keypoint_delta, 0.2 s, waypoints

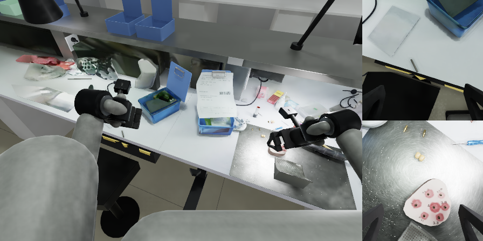R 377 544 414, -12 89 43, 97 2 24, 89. L -203 445 444, -10 79 61, 98 18 -6, 89. Base. Camera 605, 0 72 70, 100 0 0

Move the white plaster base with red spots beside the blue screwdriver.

R503506503497501488493501502 L500500500501500501501500500 B500500500
